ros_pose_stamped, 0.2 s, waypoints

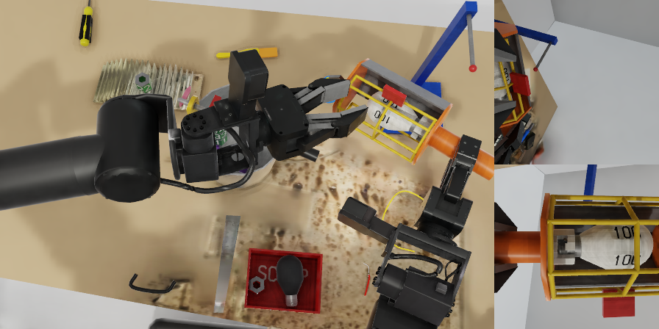R 413 -281 358, 94 -33 -1, 6 12 99, 30. L 447 -105 415, 43 -89 -13, -84 -45 31, 41. Camera 159 1 1087, 27 3 -96, 10 -99 0
right_pose: {position: {x: 0.4128, y: -0.2808, z: 0.3576}, orientation: {x: 0.552, y: 0.449, z: 0.366, w: 0.600}}
right_gripper: {position: 0.0299}
left_pose: {position: {x: 0.4465, y: -0.1051, z: 0.4145}, orientation: {x: 0.691, y: -0.294, z: 0.498, w: 0.433}}
left_gripper: {position: 0.0408}

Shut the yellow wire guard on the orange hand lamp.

right_pose: {position: {x: 0.4209, y: -0.2655, z: 0.3109}, orientation: {x: 0.590, y: 0.393, z: 0.469, w: 0.526}}
right_gripper: {position: 0.0000}
left_pose: {position: {x: 0.4686, y: -0.0870, z: 0.4556}, orientation: {x: 0.685, y: -0.299, z: 0.502, w: 0.435}}
left_gripper: {position: 0.0600}
